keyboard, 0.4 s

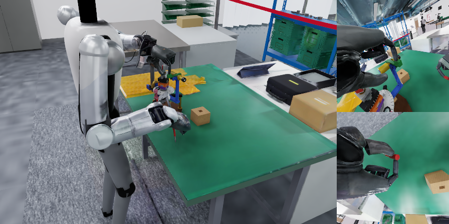R 25 677 1027, -22 89 39, 94 9 34, 11, tips 61 135 56, 40 126 139, 26 100 68, 2 107 72, -20 113 68. L -12 499 1222, 31 91 -27, -57 41 72, 41, tips 54 -121 96, 5 -137 150, -8 -97 68, -29 -99 69, -49 -97 67. Camera 768, 0 51 86, 100 0 0

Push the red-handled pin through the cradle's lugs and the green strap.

R> d8 r19 w13 i13 e3 j9 x11 L> z4
